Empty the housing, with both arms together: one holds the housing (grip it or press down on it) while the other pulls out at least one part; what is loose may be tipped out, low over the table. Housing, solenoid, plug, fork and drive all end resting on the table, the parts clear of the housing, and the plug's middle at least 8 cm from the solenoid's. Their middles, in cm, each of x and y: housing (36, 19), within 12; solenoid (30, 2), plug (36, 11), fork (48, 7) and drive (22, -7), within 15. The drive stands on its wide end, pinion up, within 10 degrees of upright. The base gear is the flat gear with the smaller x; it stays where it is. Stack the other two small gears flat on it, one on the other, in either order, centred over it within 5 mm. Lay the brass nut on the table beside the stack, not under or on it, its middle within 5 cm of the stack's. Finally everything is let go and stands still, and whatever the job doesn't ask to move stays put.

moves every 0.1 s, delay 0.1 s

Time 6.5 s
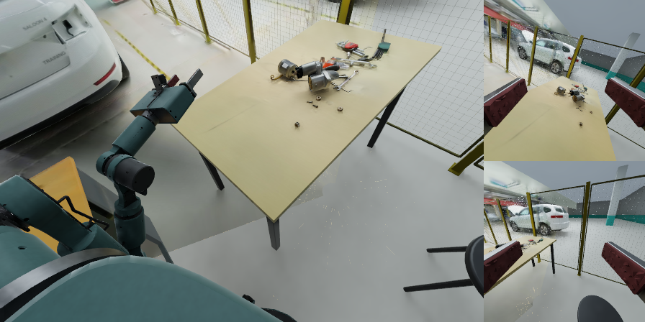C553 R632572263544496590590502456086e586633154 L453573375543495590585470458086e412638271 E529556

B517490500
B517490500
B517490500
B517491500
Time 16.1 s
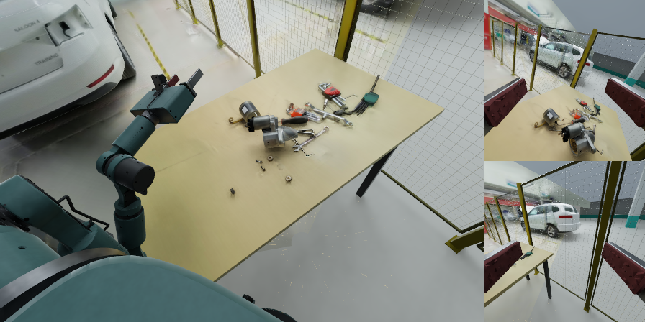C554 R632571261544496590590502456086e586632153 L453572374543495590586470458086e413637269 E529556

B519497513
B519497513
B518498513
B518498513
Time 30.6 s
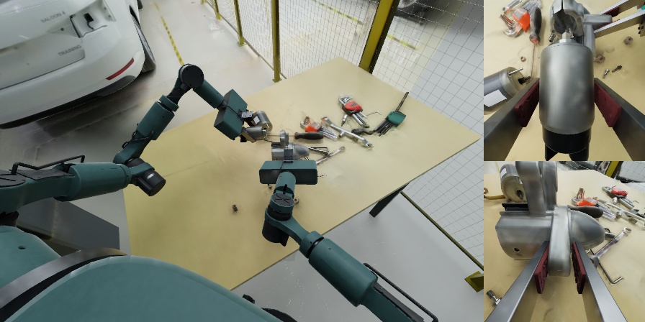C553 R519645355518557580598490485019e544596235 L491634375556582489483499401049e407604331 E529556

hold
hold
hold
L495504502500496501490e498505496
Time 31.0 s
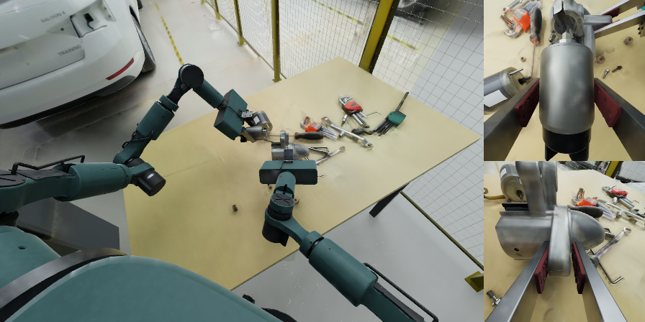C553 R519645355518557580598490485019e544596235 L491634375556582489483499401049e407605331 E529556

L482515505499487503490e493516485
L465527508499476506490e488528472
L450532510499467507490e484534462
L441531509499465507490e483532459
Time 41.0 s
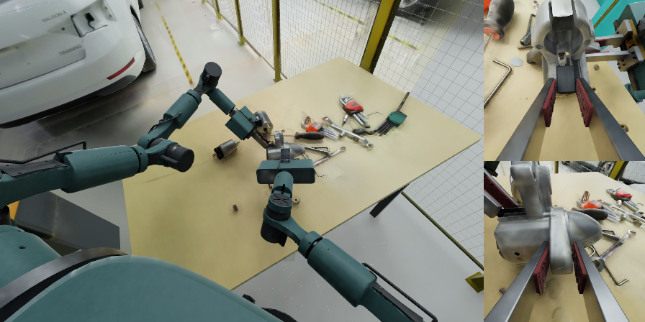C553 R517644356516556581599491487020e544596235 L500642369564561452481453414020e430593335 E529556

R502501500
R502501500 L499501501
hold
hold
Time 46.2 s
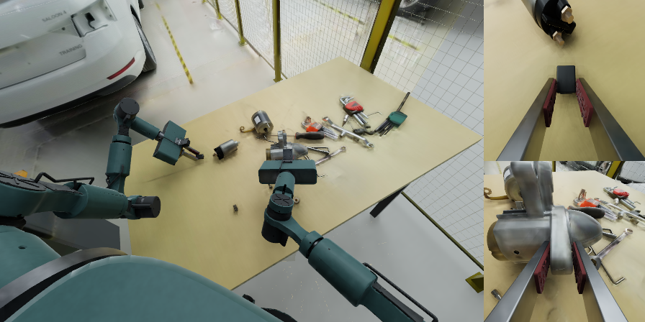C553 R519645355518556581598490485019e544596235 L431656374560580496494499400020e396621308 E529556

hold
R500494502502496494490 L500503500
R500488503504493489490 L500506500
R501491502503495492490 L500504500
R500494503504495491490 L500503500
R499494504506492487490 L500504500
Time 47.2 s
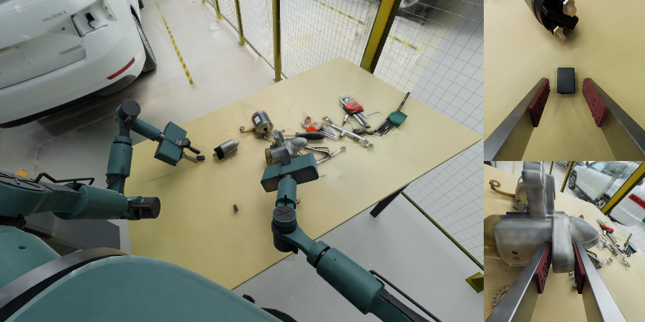C553 R520641357517541590592461500019e549601233 L431657374561579496494500400035e396621308 E529556

R492496502506491485490
R491497502505491486490
R493498501504494491490 L500494500
R496499500502497495490 L500488501
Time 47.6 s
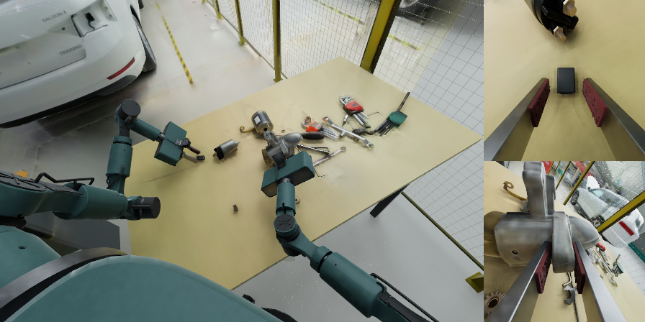C553 R516638359512529595581442508019e551602233 L431657374561579496494500400035e396621308 E529556

R497500500501498496490 L500487502
R497500501501497496490 L500486502
R497499501502497495490 L500486502
R497499500502498495490e496501497 L500486502
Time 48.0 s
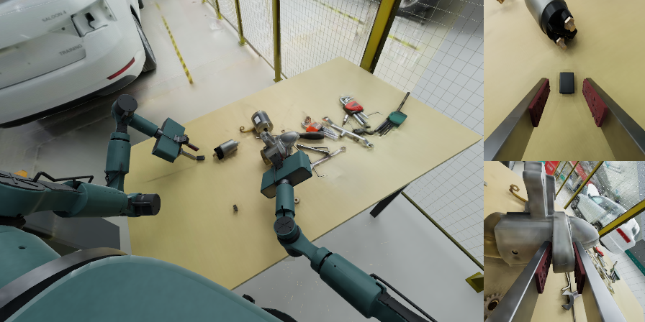C553 R514638359509526596577437510019e550603233 L431652375560580496494500400035e396620310 E529556

R496500500501498496490 L500486502
R497500500501498496490 L499486502
R498499500501498496490 L499487504
R497500500501497496490 L499488506
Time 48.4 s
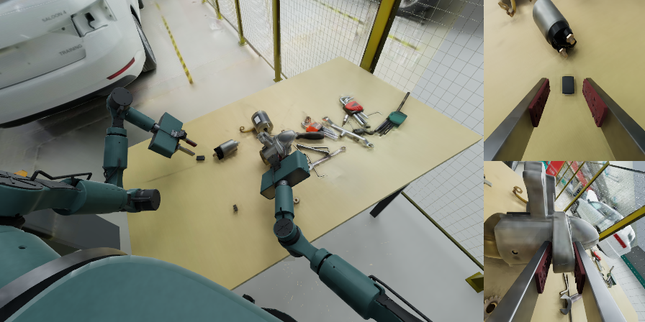C553 R512637359508523597573433510019e550603232 L431646376560580496494500400035e396618313 E529556

R497500500502497496490 L499487506
R497500500502498496490 L500487506
R497500500501498496490 L500487506
R497500500501498495490 L499487506
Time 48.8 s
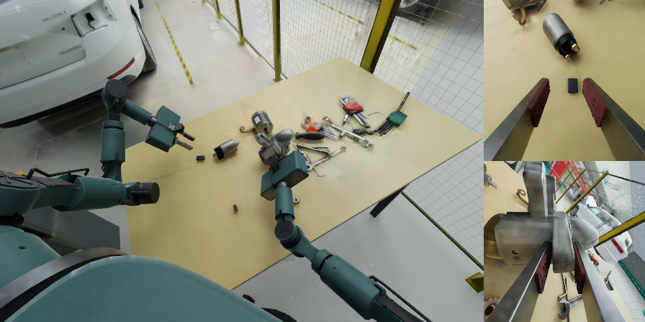C553 R511637359505521598570429511019e550603232 L430641379560580497494500400035e396615316 E529556

R497500500501498495490 L499487506
R497500500501497496490 L499488506
R499500500501498498490 L500493504
R496500499503496492490 L500497501
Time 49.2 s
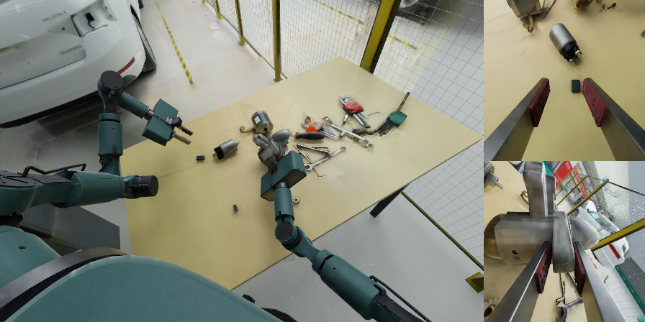C553 R509637359503519598566425512019e550603232 L430636381560580497494500400035e396613320 E529556

R491500499505493487490
R494501500503495491490
R495500499503495492490
R493498499504494490490
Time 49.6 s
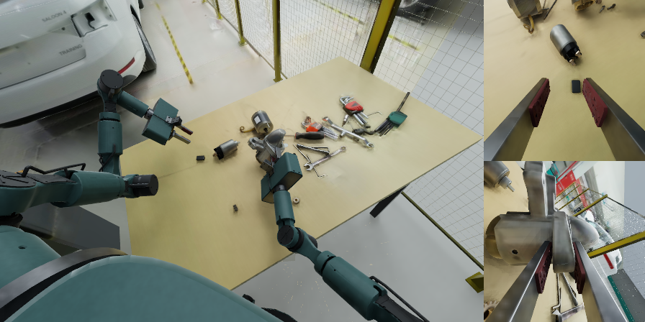C553 R506637358498514599555418513019e550603232 L430636381560580497494500400035e396612320 E529556

R494498499503495491490
R494497499503495491490
R494497499504495491490
R495497499504495492490e503503498
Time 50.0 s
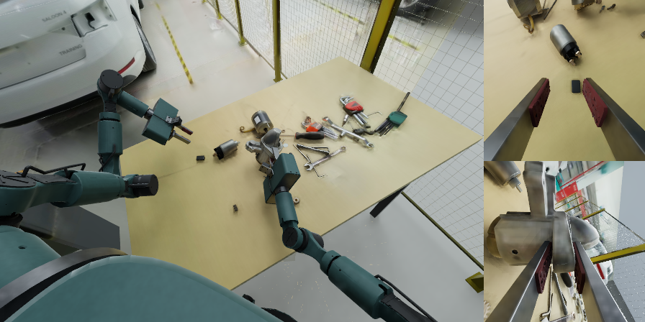C553 R504637358491510599541409513019e554604233 L430635381560580497494500400035e396612320 E529556

R497498499502496494490
R497499499502497495490
R497498499503497494490
R496497499503496493490
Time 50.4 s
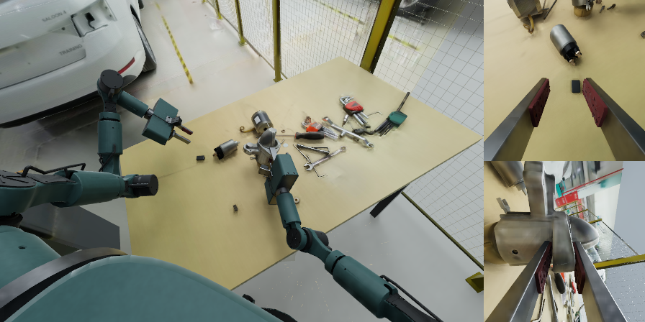C553 R502636357485507599530405511019e556605233 L430635381560580496494500400035e396612320 E529556

R497499499502496494490
R498499499502497496490
R497499499502497495490
R496499499503497494490
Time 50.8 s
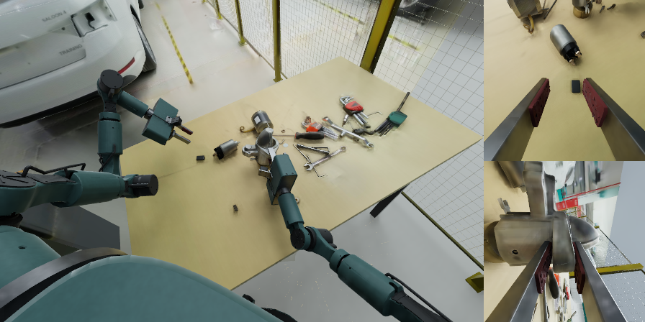C553 R501636357481505598522403509019e558605234 L430635381560580496494500400035e396612320 E529556

R497499499503496494490
R497499499503496493490
R498499499502498495490
R498499499502497495490
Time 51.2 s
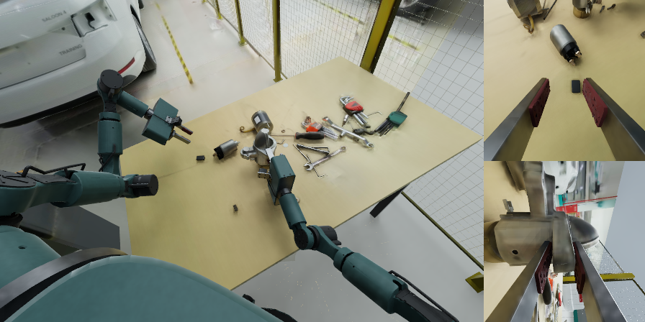C553 R499635357476503597512401506019e561605235 L430635381560580496494500400035e396612320 E529556

R497499499503495493490
R497500499503495492490
R497500499503496494490e502502499
R499499500502498497490e499503497
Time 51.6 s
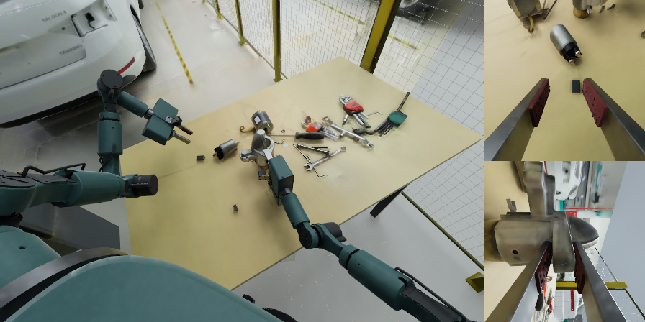C553 R498636356470503595502400504019e563605236 L430635381560580496494500400035e396612320 E529556

hold
hold
hold
R499493500
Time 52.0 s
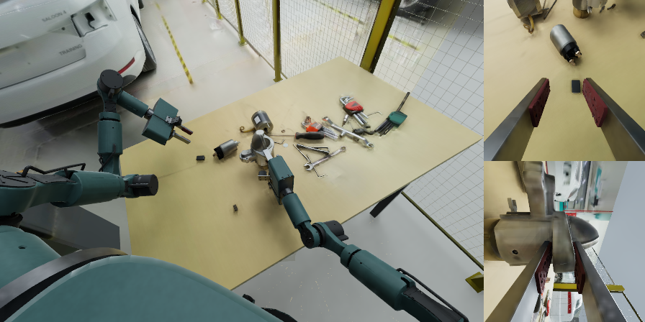C553 R498636356469502595499400502019e563606235 L430635381560580497494500400035e396612320 E529556

R499488500
R500486500
R501490500
R501490500
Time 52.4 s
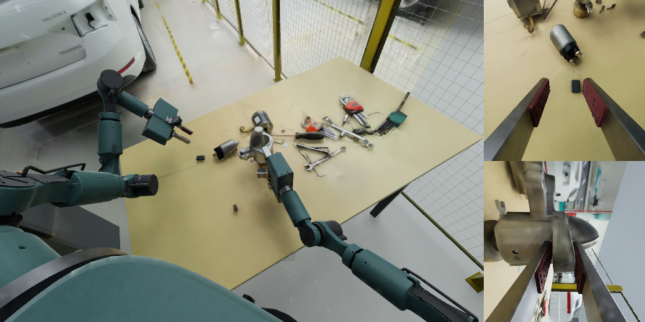C553 R497631356469502595499400502019e566606235 L430635381560580496494500400035e396612320 E529556

R500488500
R500486500
R501486500e502506494
R501486500e500507493
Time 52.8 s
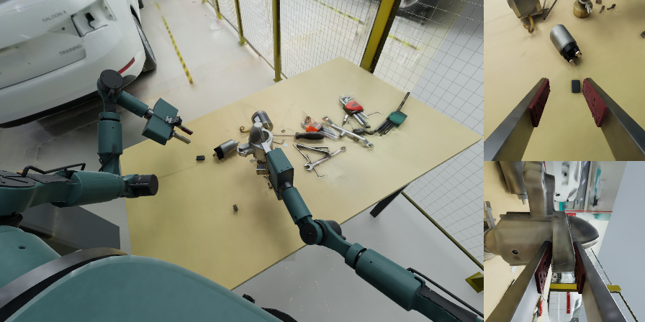C553 R497627356469502595499400502019e568607235 L430635381560580496494500400035e396612320 E529556

R500489500
R499487500
R499486500
R500486500
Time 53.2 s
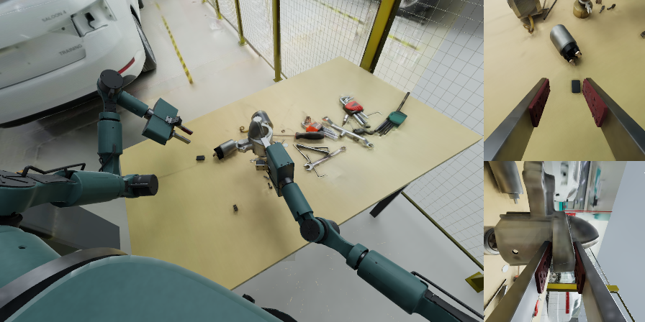C553 R497621356469502595499400502019e569609233 L430635381560580496494500400035e396612320 E529556

R500486499
R499486499
R499486500
R500486500e496503496
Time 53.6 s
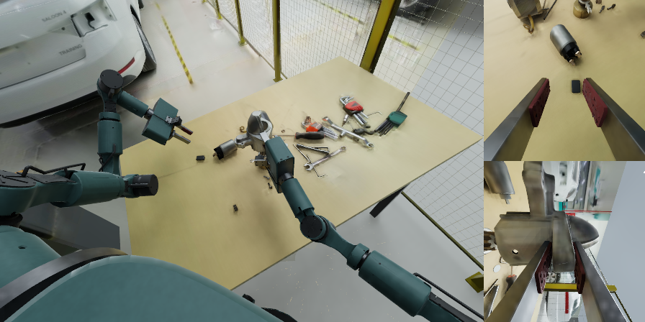C553 R497614356469502595499400502019e569609233 L430635381560580496494500400035e396612320 E529556

R499486499e497503497
R496488498
R493488497
R492489495
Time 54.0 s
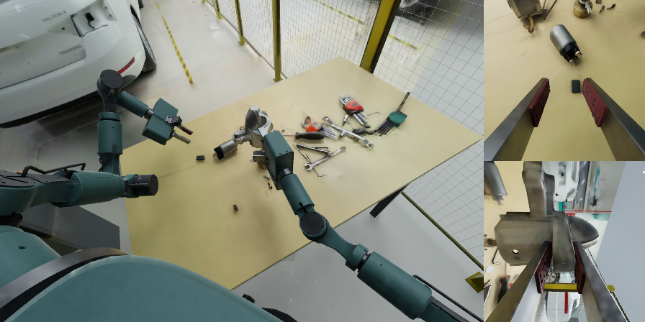C553 R496609355469502595499400502019e569610232 L430635381560580496494500400035e396612320 E529556

R492489495
R492489496e513484518
R491489496
R492489496
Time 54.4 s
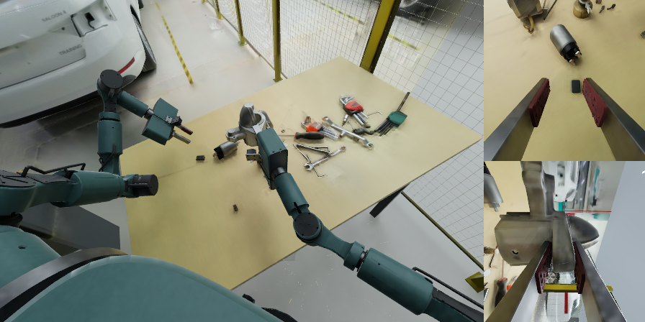C554 R492604353469502595500400502019e571606236 L430635381560580496494500400035e396612320 E529556

R493490496
R496494498
R499497500
hold
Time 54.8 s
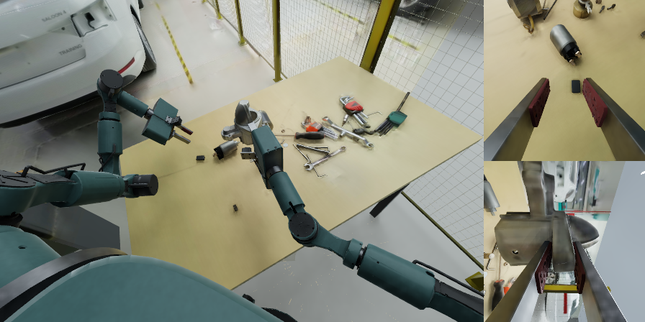C554 R490601352469502595500400502019e572602240 L430635381560580496494500400035e396612320 E529556

hold
hold
R499501500499500502490e499500500
R495507499496500506490e494502498
R489514497492500512490e488504495
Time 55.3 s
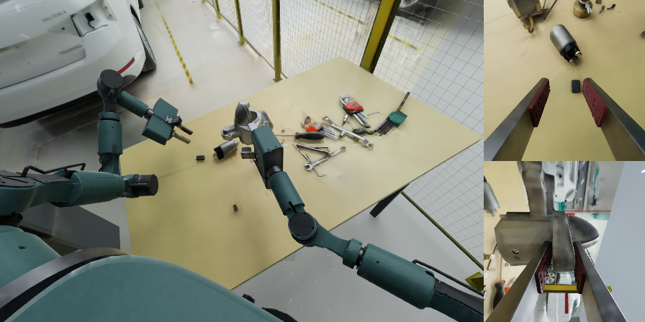C554 R490601352469502595501400502019e572602240 L430635381560580497494500400035e396612320 E529556

R483520495489499517490e482506492
R479524494487499521490e478507489
R476528492484500524490e474507487
R473532489482501526490e471506485
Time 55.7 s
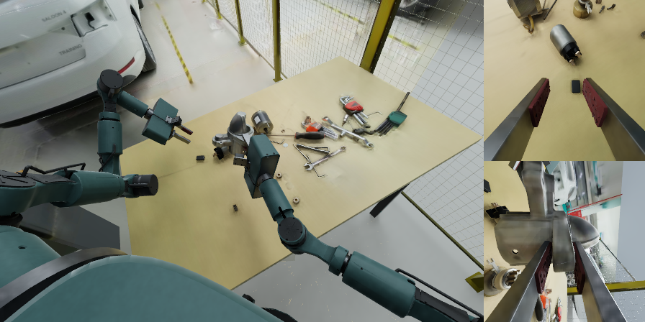C554 R483611350467510594530407521019e564605236 L430635381560580497494500400035e396612320 E529556

R470533486481501528490e470505484
R467533483480502529490e469503483
R468532481480503528490e470501483
R469529480480503526490e472500483
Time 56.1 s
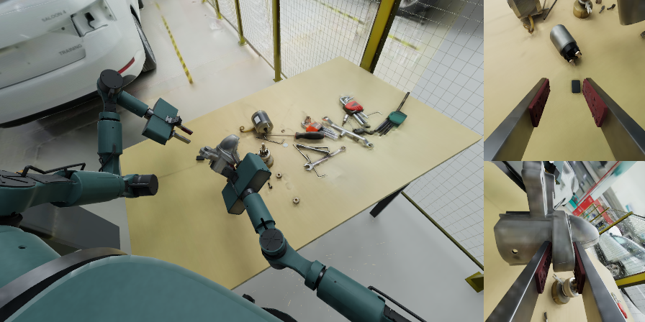C554 R472624345463521591562433540019e553607230 L430635381560580497494500400035e396612320 E529556

R470526480481503524490e475498485
R472522480483503522490e477497487
R477516483486503517490e482497489
R482513486489502513490e486497492
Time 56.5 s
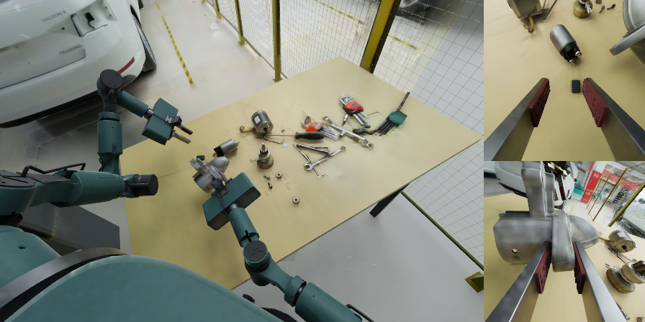C554 R459636336458532585583477550019e541606223 L430635381560580497494500400035e396612320 E529556

R490507492494501508490e493499495
R496502497498500503490e497500498
hold
hold
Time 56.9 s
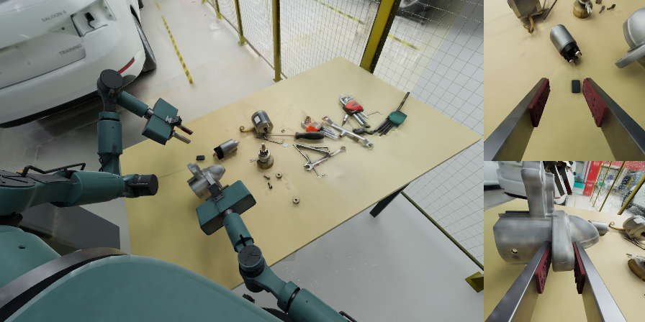C554 R455639333456535583586489550019e538605221 L430635381560580497494500400035e396612320 E529556

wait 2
R500506500
R500512500499499500490
R500514500
R500513500499500499490
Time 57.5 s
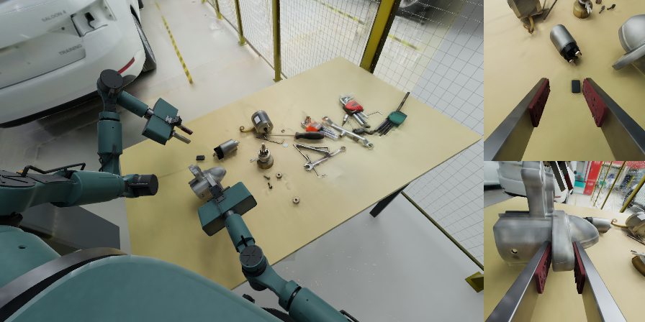C554 R455642333455535582586490551019e538605221 L430635381560580497494500400035e396612320 E529556

R500508500
R500505500
R500506500
R500504500500499500526
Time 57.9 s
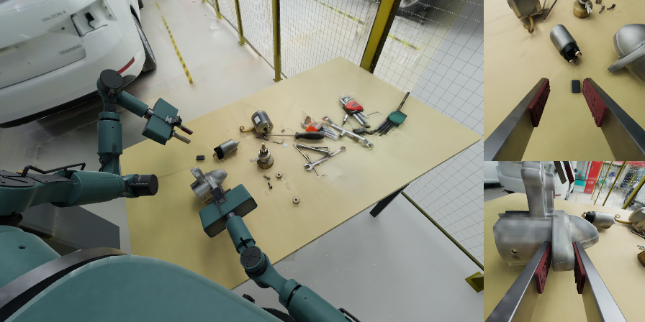C554 R455646333456536582586491550019e537604222 L430635381560580497494500400035e396612320 E529556

R500500500500499499526
R501501500500500500518
hold
hold
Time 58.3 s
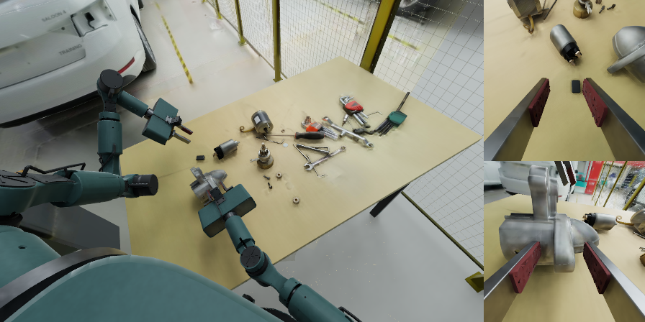C554 R454645333454535582585491551044e537603222 L430635381560580497494500400035e396612320 E529556

hold
hold
R502495497
R503490494
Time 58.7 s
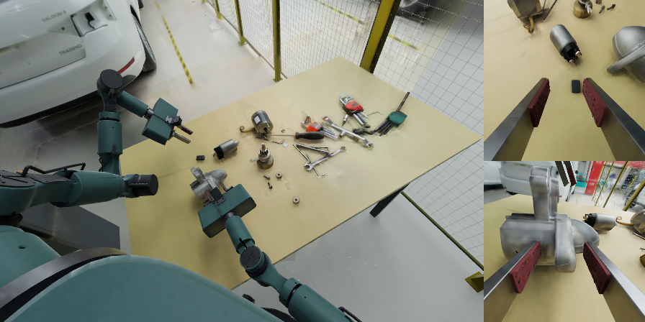C554 R454645333454535582585490552044e537603222 L430635381560580497494500400035e396612320 E529556

R504490493
R505490492
R504490492
R504490493e510508499
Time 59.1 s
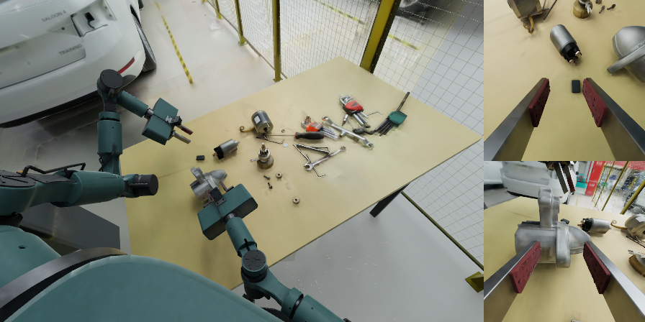C554 R456640330454535582585489552044e540609219 L430635381560580497494500400035e396612320 E529556

R504490493e511507500
R504490493
R502495496
hold
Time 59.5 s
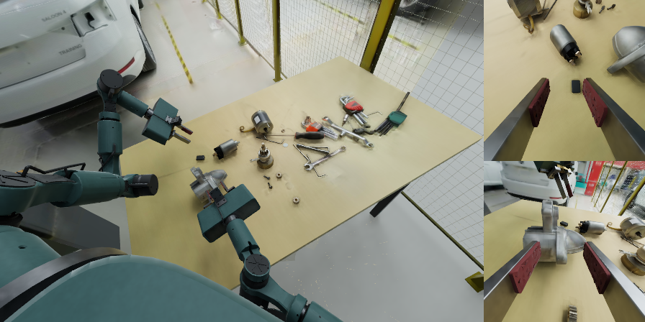C554 R457635327454535582585490552044e544612217 L430635381560580497494500400035e396612320 E529556

hold
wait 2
R503502501e503501501
R512506502e511505502
R524511502499500499500e523510503
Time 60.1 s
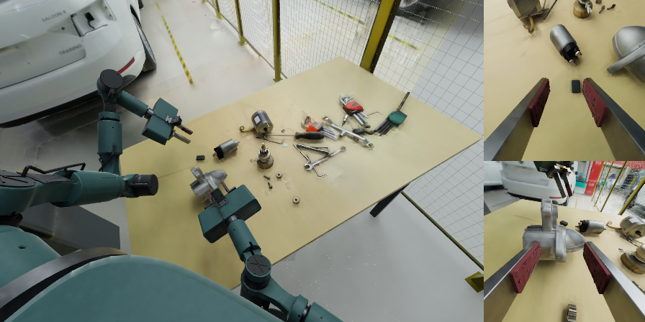C554 R459636327455535582585490552044e546613217 L430635381560580497494500400035e396612320 E529556

R535515503e535513504
R545518503499499499500e546515504
R554519501498498499500e556514503
R562517498497498499500e565511502
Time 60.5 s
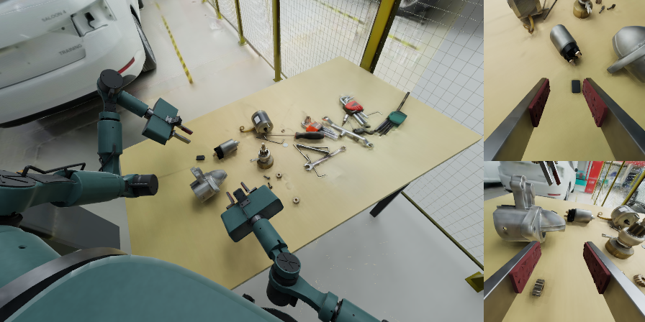C554 R475643328454537581585490553044e562618219 L430635381560580497494500400035e396612320 E529556

R567514494497498499500e571506501
R570511489496497499500e575500498
R572507484495497498500e576493494
R570502480495498498500e575487490
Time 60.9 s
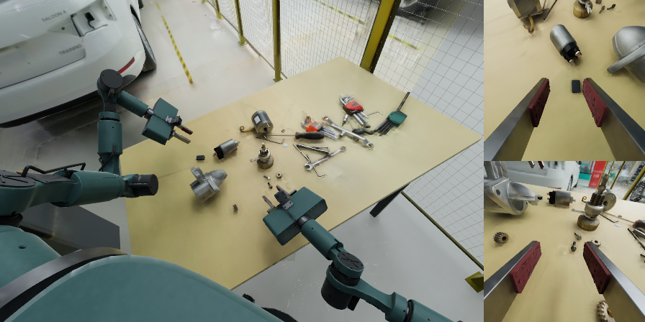C554 R503647324451542577582492557044e592619218 L430635381560580496494500400035e396612320 E529556

R565498476495498499500e570481486
R563495472494498499500e566477482
R555491470494498500500e558475480
R547489469494498500500e550474478
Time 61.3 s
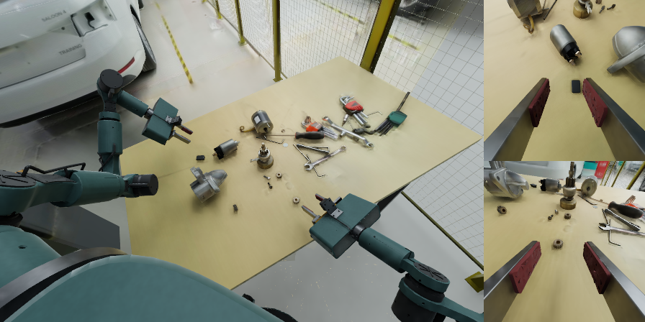C554 R530645313449548571580496560044e621612212 L430635381560580496494500400035e396612320 E529556

R540491472495499500500e540476479
R530489475496499501500e532479481
R522492481497499500500e522484485
R511495489e512491492
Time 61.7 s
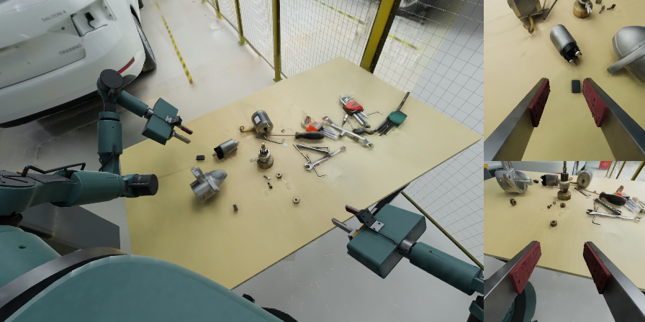C554 R545641302447553566578500562044e637602204 L430635381560580496494500400035e396612320 E529556

R504499496e504497497
hold
hold
hold
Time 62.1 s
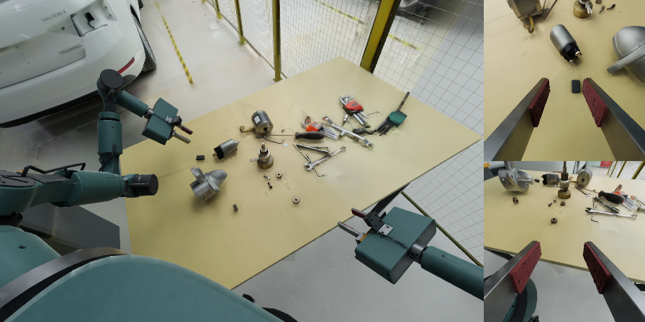C554 R547640300447553566578501562044e639600202 L430635381560580497494500400035e396612320 E529556

hold
L501501501e499499501
L504501503499498503500e498499502
L509501506499496506500e497498502
L515502509501495507500e496498503
L520503509501494508500e496498503
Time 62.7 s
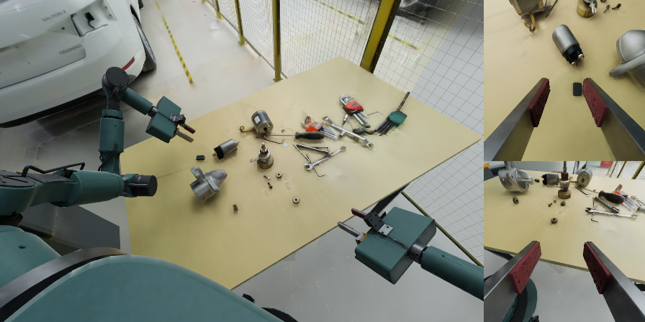C554 R547640300447553566578501562044e639600202 L433635383556583498498498400035e395612321 E529556

L525503507501494508500e496497504
L531503505502494508500e495497504
L537504501503493507500e495497504
L542506496503494505500e495498503
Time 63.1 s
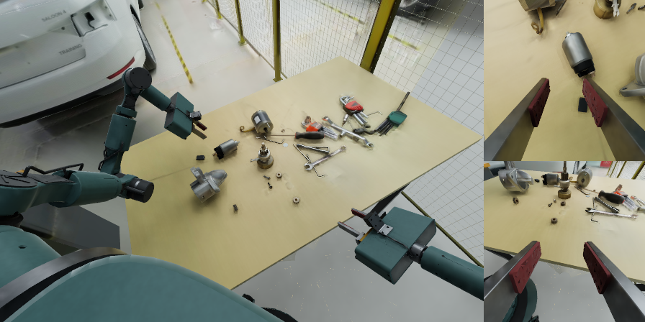C554 R547640300447553566578501562044e639600202 L446637386545589505509501400035e393610323 E529556

L545508489503495503500e496498503
L547508482502496501500e497498503
L546508476501497499500e498498503
L544509471500498498500e498498503
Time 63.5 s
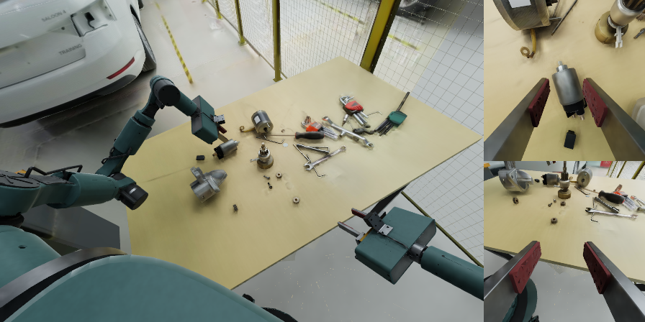C554 R547640300447553566578501562044e639600202 L465640380542590511518504402035e392610324 E529556

L540510468499499497500e498499503
L534509467498500497500e499499502
L527507470497500498500e500500502
L519505477498500498500e500500501
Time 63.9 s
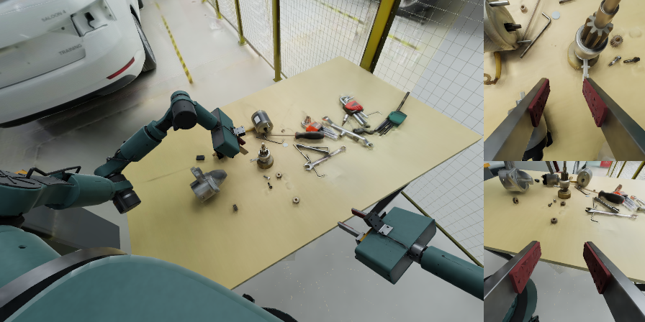C554 R547640300447553566578501562044e639600202 L480643368545589511520502402035e391609325 E529556

L510503487e499500500
L503502495e499500500
hold
hold
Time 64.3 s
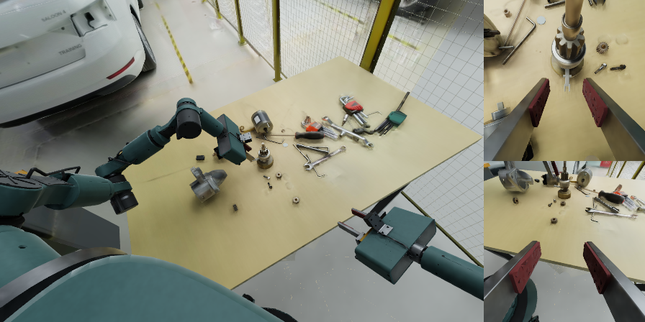C554 R547640300447553566578501562044e639600202 L486645361546588509520500402035e391609325 E529556

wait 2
L500507500499501500500e499502498
L500520499499503500500e497505495
L500523498500503500500e497505493
L500512499e498503496
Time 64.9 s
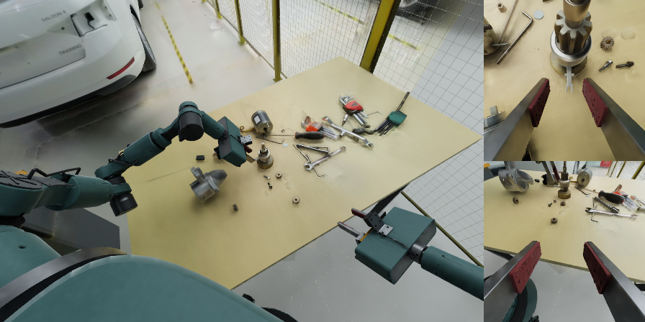C554 R547640300447553566578501563044e639600202 L486648362546588509518500402035e390610324 E529556

L500503500
hold
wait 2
L500504500
L500508500
